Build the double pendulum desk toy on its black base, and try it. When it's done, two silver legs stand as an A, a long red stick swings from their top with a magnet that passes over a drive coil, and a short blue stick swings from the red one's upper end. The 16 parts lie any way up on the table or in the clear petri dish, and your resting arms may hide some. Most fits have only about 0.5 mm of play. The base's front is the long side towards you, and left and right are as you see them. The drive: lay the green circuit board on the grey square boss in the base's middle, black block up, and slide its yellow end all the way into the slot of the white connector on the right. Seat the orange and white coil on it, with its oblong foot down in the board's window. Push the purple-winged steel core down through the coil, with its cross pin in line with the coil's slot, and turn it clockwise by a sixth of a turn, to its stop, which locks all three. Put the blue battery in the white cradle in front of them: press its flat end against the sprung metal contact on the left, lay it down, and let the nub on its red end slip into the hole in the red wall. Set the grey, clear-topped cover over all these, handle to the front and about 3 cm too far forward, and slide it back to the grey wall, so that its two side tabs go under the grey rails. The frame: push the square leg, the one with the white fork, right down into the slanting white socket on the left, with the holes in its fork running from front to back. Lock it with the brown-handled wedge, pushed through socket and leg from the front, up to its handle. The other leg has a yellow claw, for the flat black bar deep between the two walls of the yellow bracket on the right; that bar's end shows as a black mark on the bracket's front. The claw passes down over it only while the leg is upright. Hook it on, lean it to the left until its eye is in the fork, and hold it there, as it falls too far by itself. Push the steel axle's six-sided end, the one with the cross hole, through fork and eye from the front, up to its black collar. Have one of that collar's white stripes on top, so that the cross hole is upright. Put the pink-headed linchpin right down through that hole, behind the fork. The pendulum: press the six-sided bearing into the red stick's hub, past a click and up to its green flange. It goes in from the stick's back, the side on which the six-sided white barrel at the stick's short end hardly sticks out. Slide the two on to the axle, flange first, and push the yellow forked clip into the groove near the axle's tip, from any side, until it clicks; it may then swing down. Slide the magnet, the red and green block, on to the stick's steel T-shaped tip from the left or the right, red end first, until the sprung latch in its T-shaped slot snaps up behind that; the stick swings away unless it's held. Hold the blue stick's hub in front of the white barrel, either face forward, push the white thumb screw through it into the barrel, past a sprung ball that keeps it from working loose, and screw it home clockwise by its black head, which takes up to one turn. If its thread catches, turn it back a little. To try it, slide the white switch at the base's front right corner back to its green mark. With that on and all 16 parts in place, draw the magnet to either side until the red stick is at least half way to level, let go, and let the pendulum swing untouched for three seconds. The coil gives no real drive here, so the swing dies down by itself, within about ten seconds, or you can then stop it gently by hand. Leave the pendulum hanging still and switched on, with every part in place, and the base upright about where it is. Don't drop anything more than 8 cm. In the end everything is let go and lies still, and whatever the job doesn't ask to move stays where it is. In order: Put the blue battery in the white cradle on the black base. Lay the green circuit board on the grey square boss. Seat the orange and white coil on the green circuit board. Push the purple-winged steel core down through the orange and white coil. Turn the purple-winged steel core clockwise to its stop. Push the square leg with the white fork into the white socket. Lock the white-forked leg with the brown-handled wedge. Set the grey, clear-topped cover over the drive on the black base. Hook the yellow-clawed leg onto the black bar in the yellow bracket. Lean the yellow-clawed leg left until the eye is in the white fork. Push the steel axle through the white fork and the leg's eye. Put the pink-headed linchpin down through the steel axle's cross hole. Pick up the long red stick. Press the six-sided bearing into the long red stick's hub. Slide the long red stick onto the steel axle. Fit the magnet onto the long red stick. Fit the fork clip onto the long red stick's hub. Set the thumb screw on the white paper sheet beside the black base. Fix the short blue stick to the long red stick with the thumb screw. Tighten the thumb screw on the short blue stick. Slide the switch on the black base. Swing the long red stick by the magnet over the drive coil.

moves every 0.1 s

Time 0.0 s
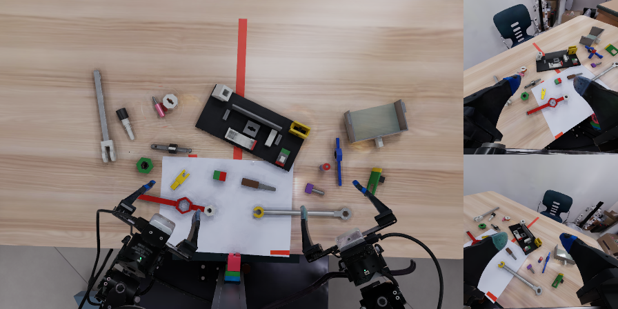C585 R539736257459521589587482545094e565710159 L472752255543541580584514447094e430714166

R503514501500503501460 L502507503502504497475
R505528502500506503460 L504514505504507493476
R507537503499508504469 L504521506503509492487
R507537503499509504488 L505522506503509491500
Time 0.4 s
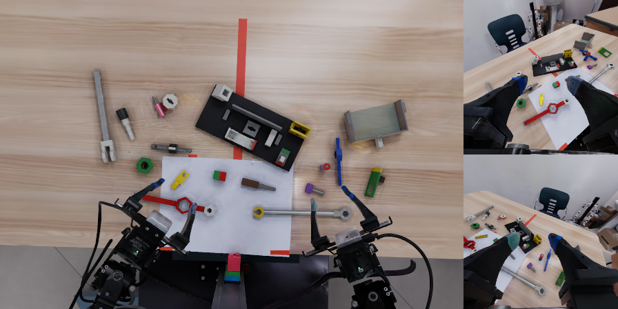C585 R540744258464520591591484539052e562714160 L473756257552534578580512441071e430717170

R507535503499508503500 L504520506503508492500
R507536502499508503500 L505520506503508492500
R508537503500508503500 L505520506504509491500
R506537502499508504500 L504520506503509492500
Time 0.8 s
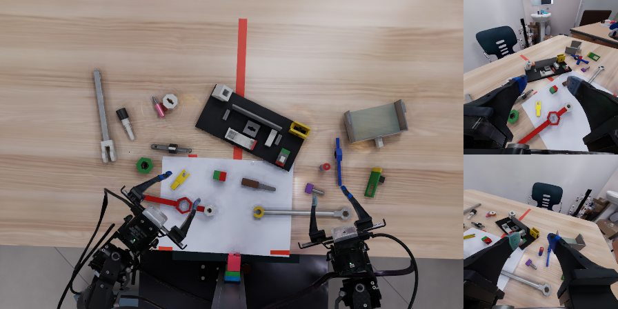C585 R544760259475518595596489527049e556721164 L475763260567519572572506431071e429724179

R507536503499508504500 L504521506503508492500
R506537503499508503500 L505520507503509491500
R506536502499507503500 L505520507502508492500
R506536502499507503500 L504517506502506493500
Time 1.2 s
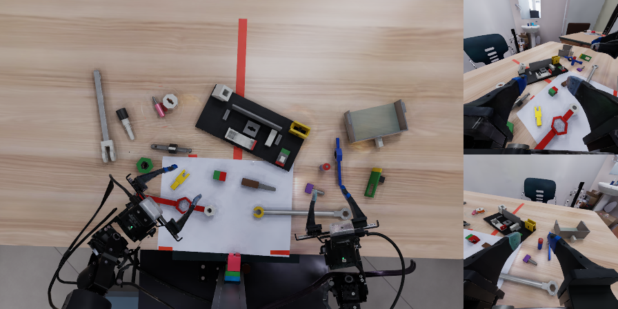C585 R546772260484517597598493518049e552727168 L476769262576509564564504423071e431729189

R506534502499507503500 L504514504502505494500e503507527
R504529501499506503500 L504511503501504495500e501505524
R504523501499505502500 L503509502501504497500
R502514501499503501500 L500506502
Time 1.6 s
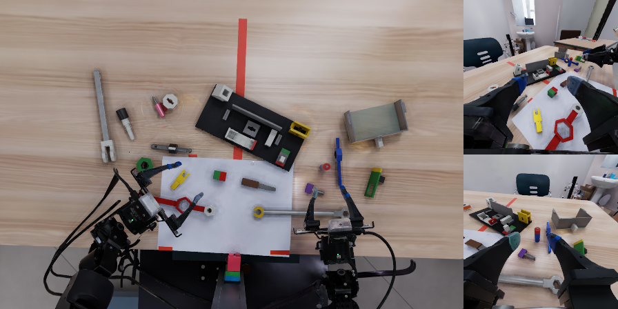C585 R548783261492517598600497509049e548732176 L477774264581502559559502419071e432732198

R501511501499502501500 L501503501
R501511501500502501500 L504501499
R501511501500502501500 L504500499
R501510500500502501500 L503500499
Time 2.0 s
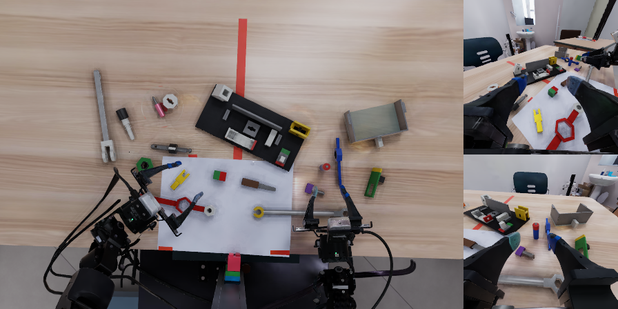C585 R549787261495517598600498506049e547734179 L477774264581502559559502419071e432732199

R501509500 Le496498505
R500509501499502501500 Le495497505
R500508501
R500507501500502501500 L498500501
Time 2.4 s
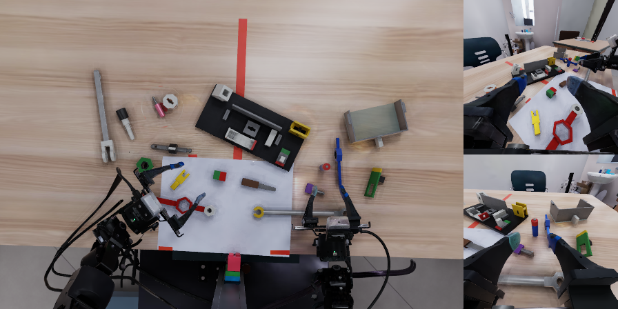C585 R549790261497517598600499504049e546735181 L479774264582501558558501418071e432732200

R501504500
hold
hold
hold
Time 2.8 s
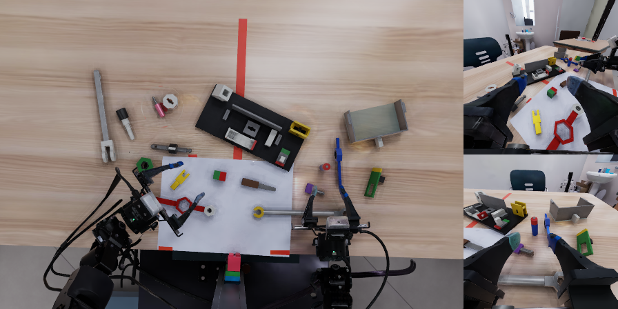C585 R549791261497517598600499503049e546736182 L478774264581501558558501419071e431732200

hold
hold
hold
R499502510500502500477
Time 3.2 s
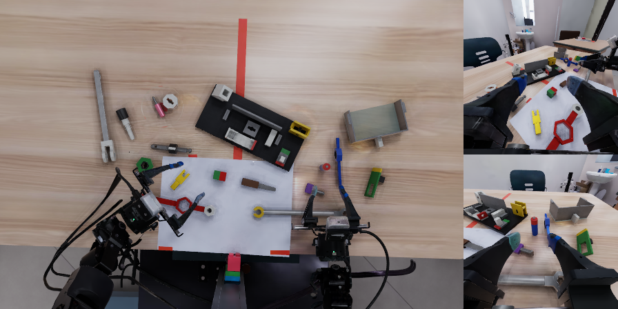C585 R549791262498517598600499502043e546736183 L478774264581501558558501419071e431732200

R499503517500504500477
R499501517501504501488
R499502512
R500504510
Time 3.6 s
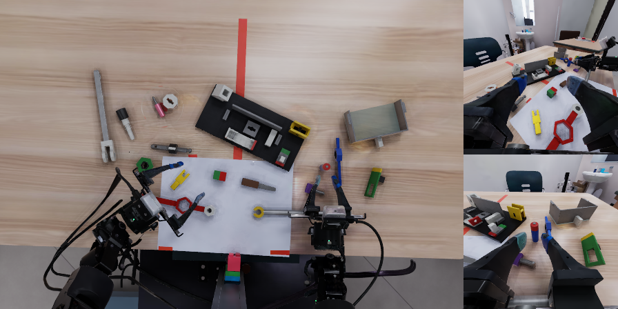C585 R549792268501517599600500499026e544737188 L478774264581501558558501419071e431732200

R500502511500501500500
R500501508
R499502507
R500502507
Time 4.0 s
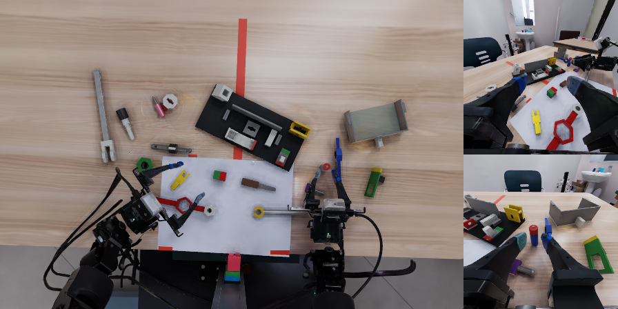C585 R549793270502517599600500497026e543738191 L478774264581501558558501419071e431732200

R499501508
R499501508
R499501505
R499501502499500500474e505500501
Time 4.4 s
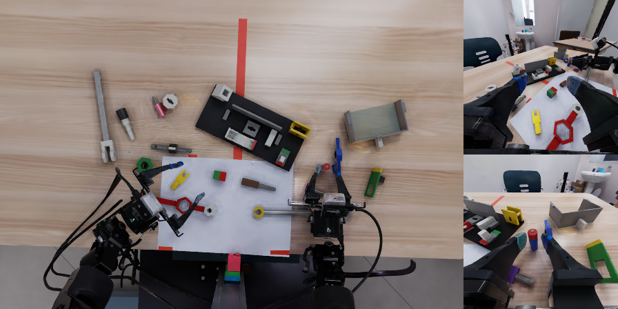C585 R549793273503517599600500497026e543738193 L478774264581501558558501419071e431732200

R499501500499500500474e505499499
R499501499499498499485
R500501499500499499485
R500501500500499500485
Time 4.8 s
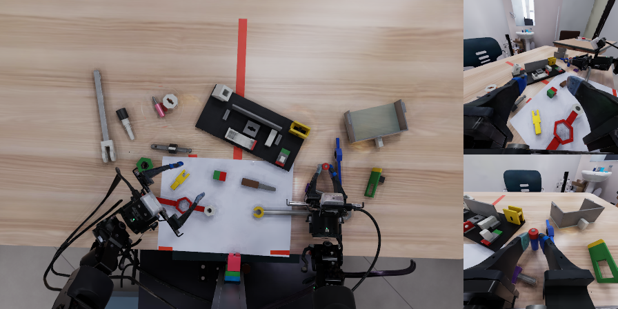C585 R548793273503517599600500497015e544738193 L478774264581501558558501419071e431732200

hold
hold
hold
hold
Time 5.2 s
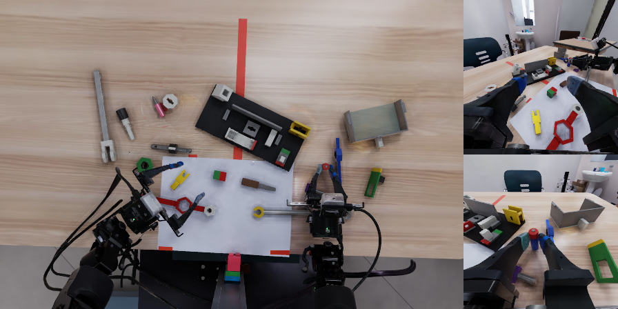C585 R548793273502517599600500498015e545738192 L478774264581501558558501419071e431731200

R498486499500499501490 L509487494500503499474
R497473498500498502490 L518475488501507498474
R491462493503493505490 L528462480502511496486
R486460490503488509490 L532456477501512496500
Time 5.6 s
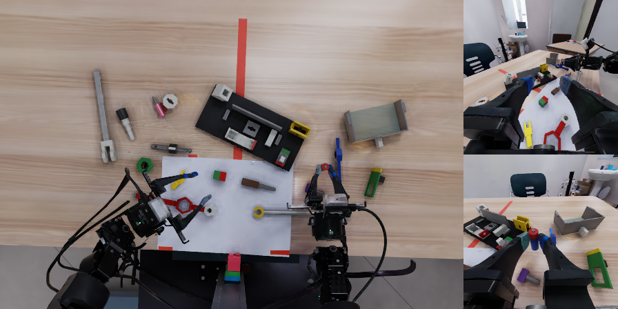C585 R546783272494517598600506505015e548735183 L486764259587499550550501413046e427728196

R484461488503486510490 L534452476502512495500
R483462488503486510490 L534452475502513495500e485486498
R483464488502486511490 L534454476502513496500e487488503
R483464488502486511490 L536457476502513497500
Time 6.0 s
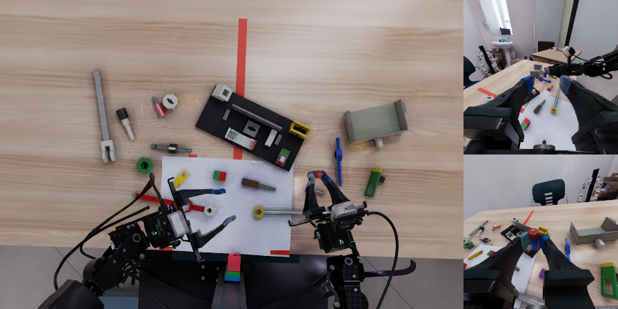C585 R539770268474513596595520523015e554731175 L497749251593495536536500407046e422723195

R484465488502486510490 L534467488502508496500
R483466487502486509490 L531481498501504498500
R490478491502492506490 L521491501
R490478492501492506490 L510493500e500501509
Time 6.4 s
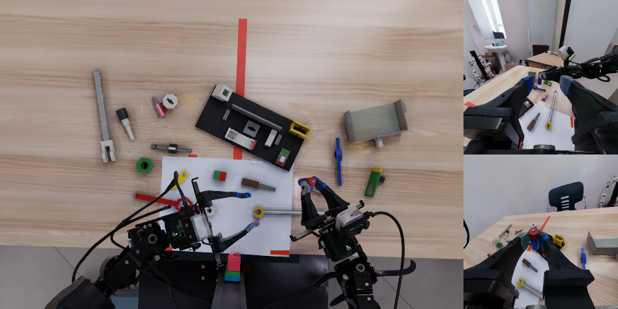C585 R533758264457506590587530540015e559726171 L508740249595493530530501405046e425726196

R486473489501489509490e522486498 L503497499e496497509
R489477492502491506490e522487501
R487480491501490506490
R485474488501488509490
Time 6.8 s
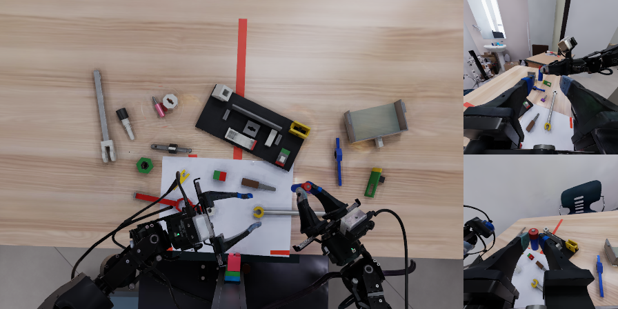C585 R528748260443499582575540553015e567721171 L509740249595493529529500404046e423725198

R489479491501491506490
R491482493501493505490e520487507
R491482492500493506490e523485510 Le497497506
R490483492500492505490 Le497497507
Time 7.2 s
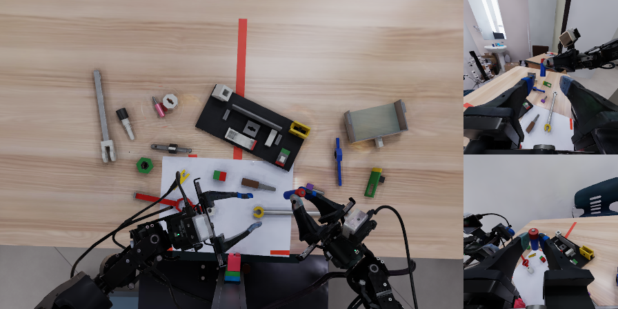C585 R525740258434493575565544561015e574717174 L509740249595492529530500404046e423725199

R492486493501494505490
R495492495501496503490
R496494496500497503490e513491509
R496493496500497503490e516489512
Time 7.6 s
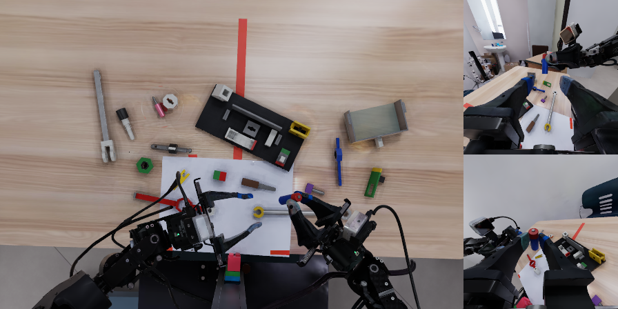C585 R522737255430490571559547565015e577714176 L509740248595492529529501404046e423725199

R496492497500497502490
R497491499501498503490
R496492498501497503490
R496492498500497503490e509493509
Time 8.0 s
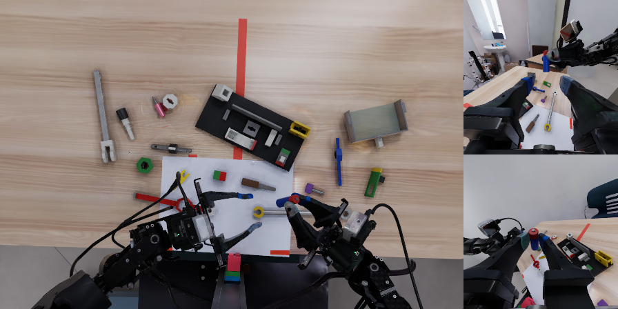C585 R521734255428488568555549567015e580712178 L509740248595492529529500404046e422724200

R497493498e511491511
R498496499
R499497500 Le498498505
R500498501 Le498498505
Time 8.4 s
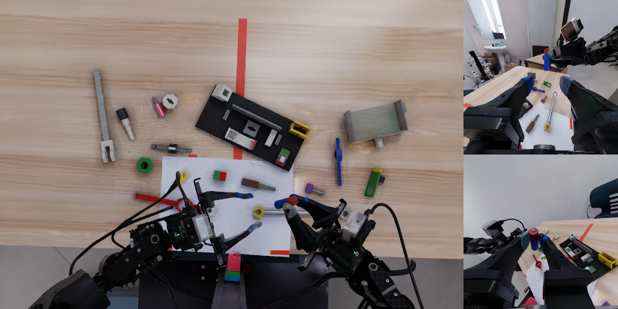C585 R520733254427487567554550568015e582710180 L509740249595492530530500405046e422724200

R500498500
hold
hold
hold
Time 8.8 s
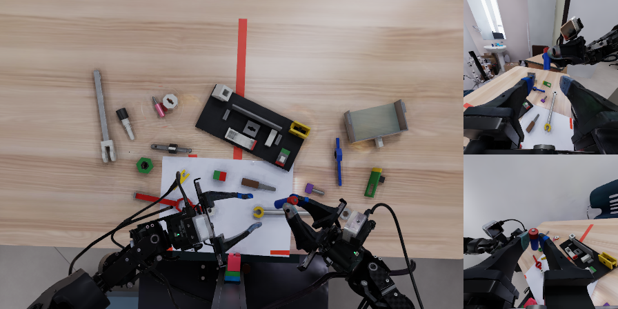C585 R520733254427487568554550568015e582710180 L509740248595492529529500404046e422724201

hold
hold
L509500503500500499480
L517500505500500499480
L516500504500500499489
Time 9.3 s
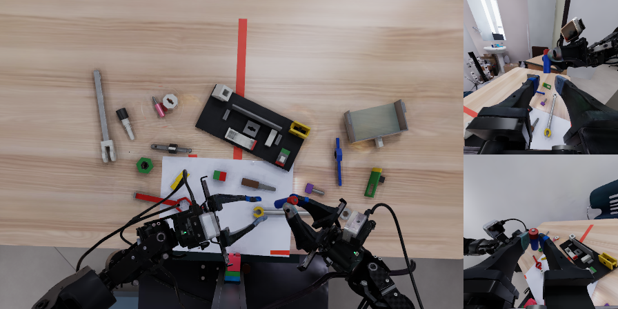C585 R520733254428486568554550568015e582710180 L513739249595491529529500404027e424726202

L513500503
L512501504
L512499503
L508500503
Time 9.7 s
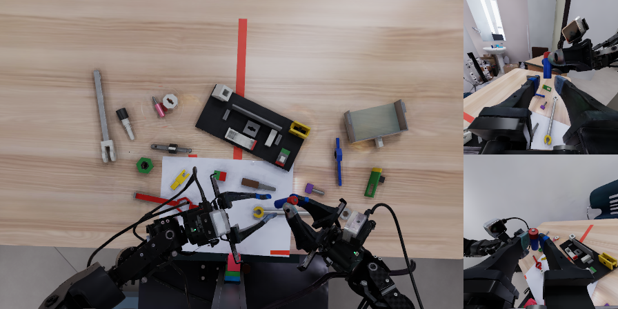C585 R520733254428486568554550568015e582710180 L517739251595490529529500404026e427729203

L508500502
L508501502499500500500
L509500502
L508500503
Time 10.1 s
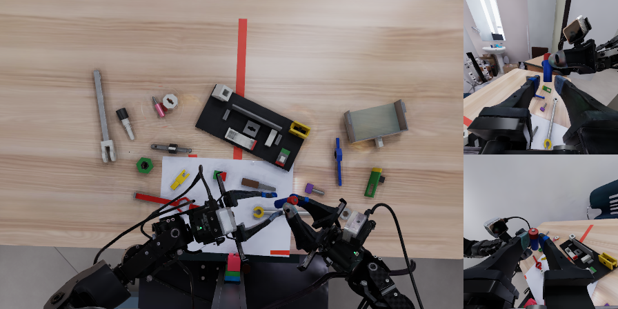C585 R520733254428486568554550568015e582710180 L520739251595490529529500404026e429730204

L506500502
L503500501500500500473
L502501500500500500474
L501501501500499500484
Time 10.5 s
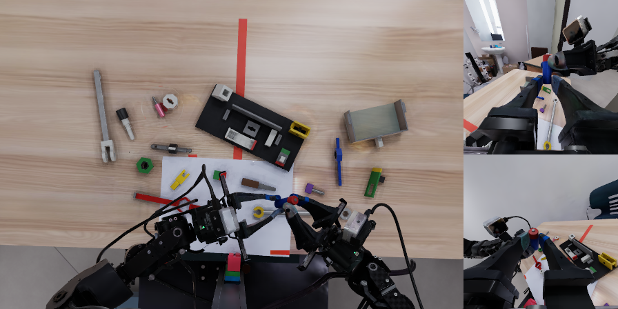C585 R520733254428487568554550568015e582710180 L521738251595490528529500404016e430731204

L501501502500499500484
L501501502500499500484
hold
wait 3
R500500500500499500514
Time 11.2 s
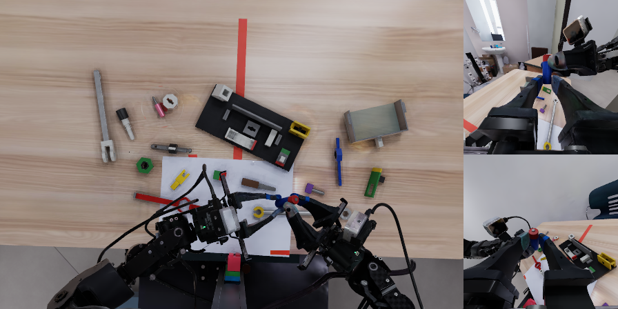C585 R521733255428487568554550568016e582710180 L521739252595490529529500404016e430731204

R500500500500499500508
R500501499500499500505
R500501501 L500499497
R500500500 L500499498
hold
R508503493
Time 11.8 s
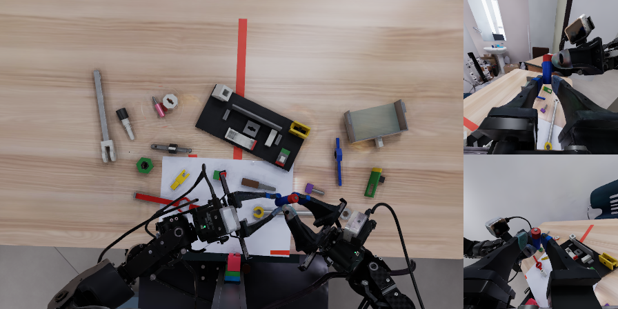C585 R521732254427486567553550569023e583709180 L521739252595490530530500405016e430731204

R515504486
R520505482
R521506480e512476505
R514505488e511482509 L497504502505500502490
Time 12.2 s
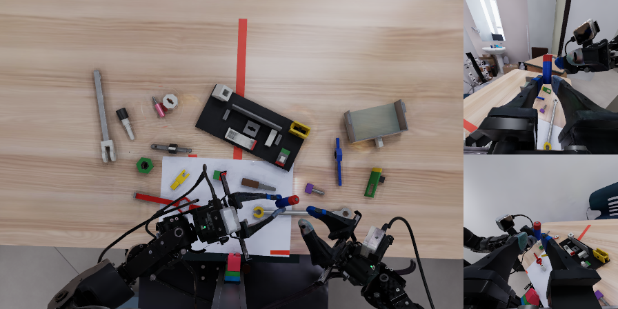C585 R527732248427484567553549569023e586703180 L521739252595490529529500404016e430731204

R504505495 L495507505510499505490
L492511508514499507490
L491511509516499508490
Re504497508 L491513510517498509490
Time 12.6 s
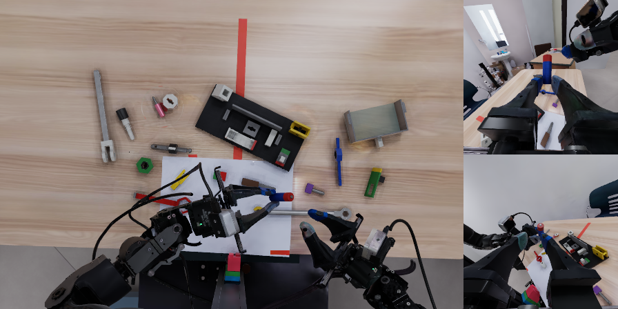C585 R528734247427486567553550569023e587701182 L518743255595495529530524408016e429730206

Re505496509 L491512509517499508490
L491513508517499508490
R501499502 L491514508517499509490
L491513508516499508490
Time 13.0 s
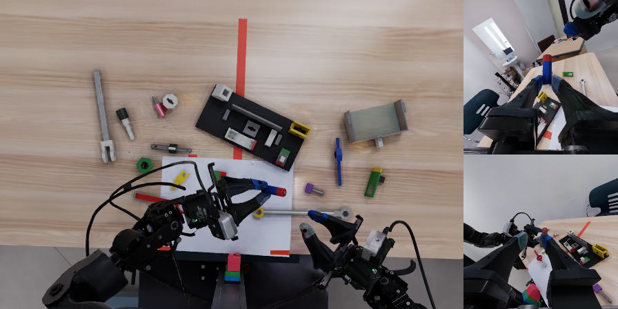C585 R528734246427486567553550569023e588700183 L515748258595499531527550418016e429729208

L491513509517499508490
L491514508517499509490
Re504496509 L491513508517499509490
Re504496509 L491513508517499509490
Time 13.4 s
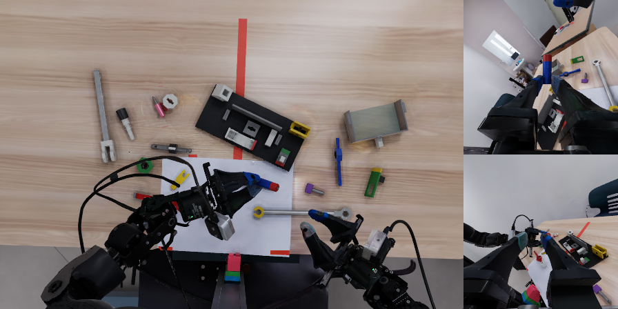C585 R528734247427486567553550569023e589700185 L511753262594503533521572434016e428729209

L490513508517499508490
L490513507516499508490
L491513507515499509490
L495508505510500506490
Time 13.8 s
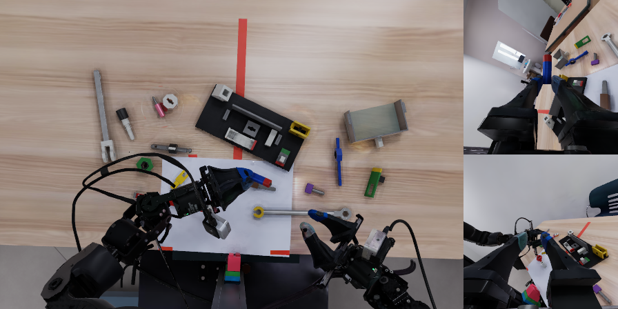C585 R528734247427486567553550569023e589699186 L508758265593506535513587452016e428729210

L495507505508500504490
L495508504509500505490
L496508503508500505490
Re502498507 L497505503507500503490
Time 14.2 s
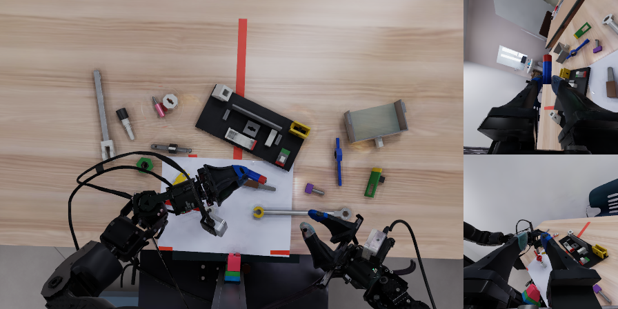C585 R528734247427486567553550569023e589699186 L506761267593508537507593463016e428729211

Re503497507 L497505504507499503490
L498505503507500504490
L499505503507500503490
L500503503505500502490
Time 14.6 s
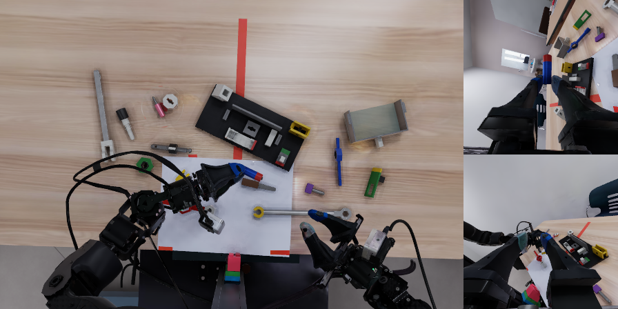C585 R528734247427486567553550569023e590699187 L504763268592509538502596472016e429729212

L501502501
L502499500
L502500499
L502500499
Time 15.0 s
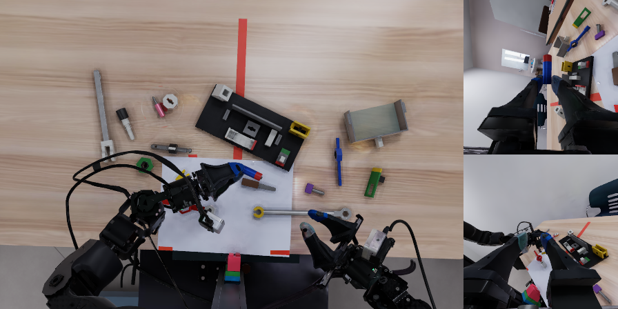C585 R528734247427486567553550569023e590698188 L504763268592509538502596473016e429729212

L502500499
hold
hold
hold
R498502502499498495521
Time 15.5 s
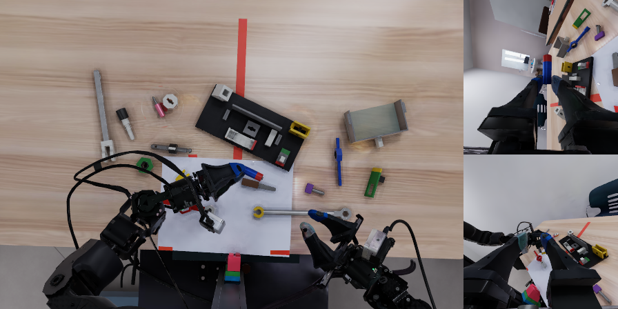C585 R529734247427487567554549568028e590698188 L504763268592509538502596473016e429729212

R496505505497495491521
R493505507495492487511
R492504509495491485500
R491504509495490484500
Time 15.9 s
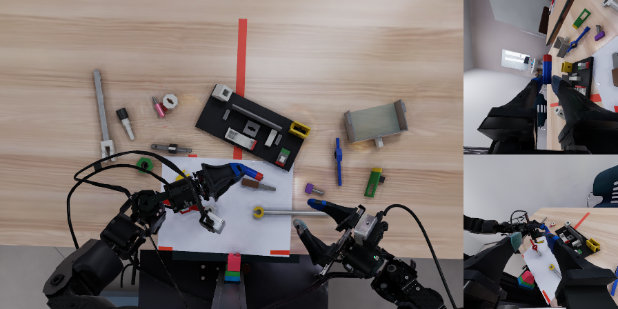C585 R527737249420505560556545570043e592693193 L504763268592509538502596473016e429729212

R491504510495491485500
R492504510496491485500
R492504509495490484500
R492504509495490484500
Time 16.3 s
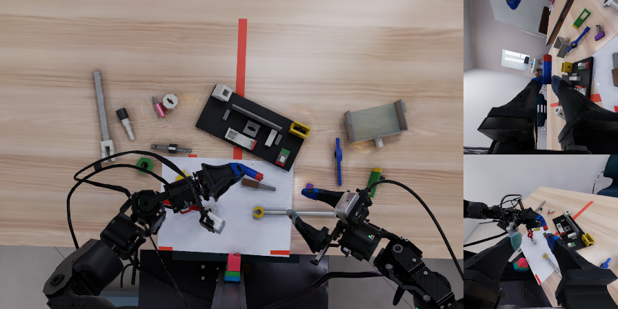C585 R524742254418533546556537574043e592691196 L504763268592509538502596473016e429729212

R491503510496490485500
R491503510496491486500
R491502511496491486500
R492502511495490486500
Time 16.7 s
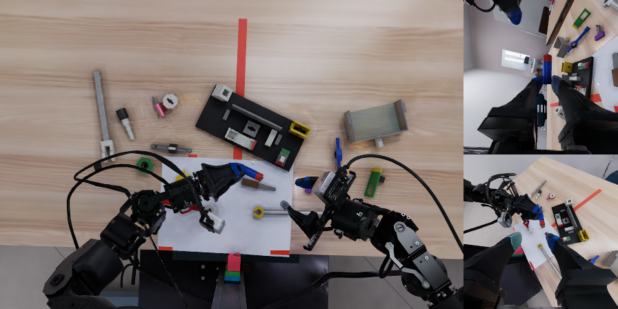C585 R521744257422555531553531579043e590700198 L504763268592509538502596473016e429729212

R492503511495491486500
R493505512496491485500
R492505511495491485500
R492505511495491485500
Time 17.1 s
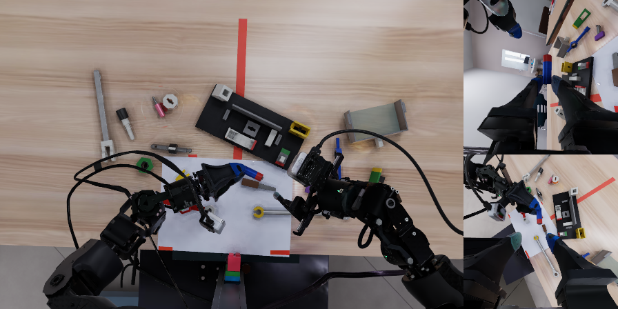C585 R518747261434574516549526583043e585711208 L504763268592509538502596473016e429729212

R491507510495491486500
R494504507498495492500
R495505504500498497500
R496508502499499497500
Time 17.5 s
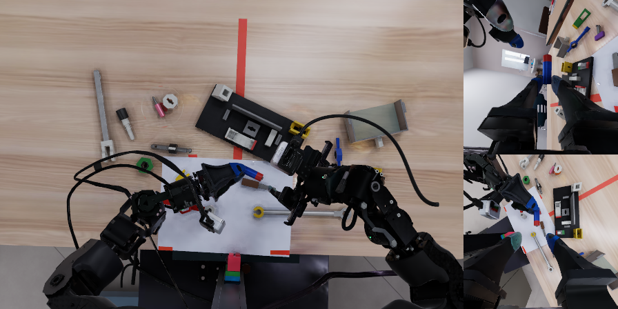C585 R516749263441580509546524585043e580715216 L504763268592509538502596473016e429729212

R494508501
R495506502500499499500
R496507501500499498500
R495506501
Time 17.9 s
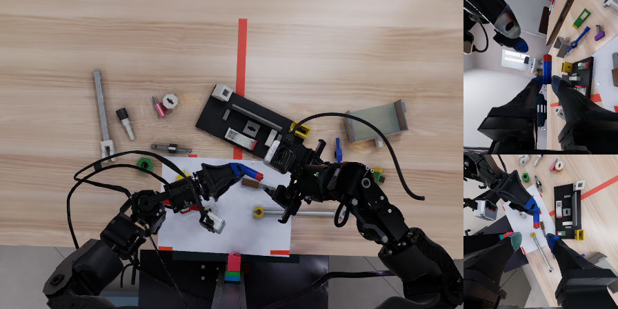C585 R514752264443582508546523586043e578716218 L504763268592509538502596473016e429729212

R495506501499499498500
R497505501
R498502501
hold
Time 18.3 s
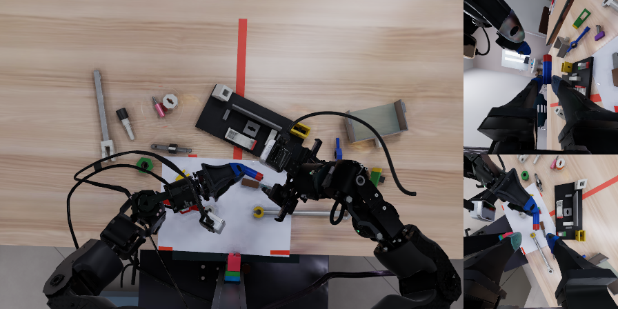C585 R513753264444583507546524586043e577717219 L504763268592509538502596473016e429729212

hold
hold
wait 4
R495508502500500500482
R491514503500500500482
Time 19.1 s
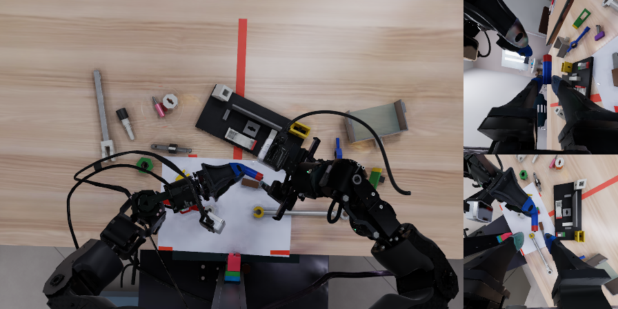C585 R512755265445583508546522586031e576718219 L504763268592509538502596473016e429729212

R491512501499500501490
R493510500
R494510500
R493510499
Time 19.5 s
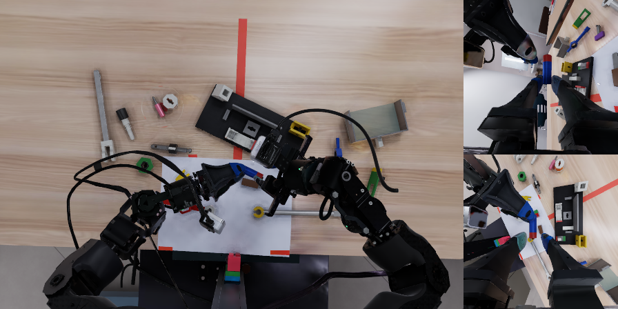C585 R509758266445583508546522586026e573720221 L504763268592509538502596473016e429729212

R495508498
R496507498
R496507498
R495508498
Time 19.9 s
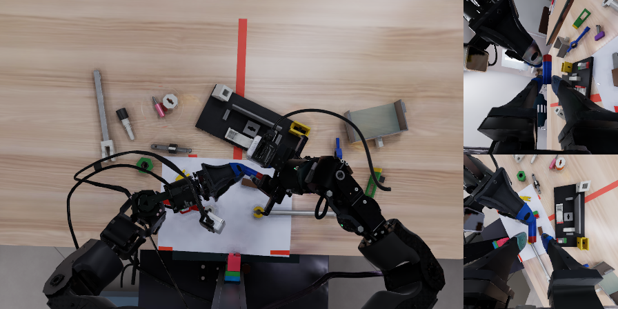C585 R508761267445583508546522586026e572721221 L504763268592509538502596473016e429729212

R495508498
R497506498499500501474
R499503497499500501474
R501502499499501500485
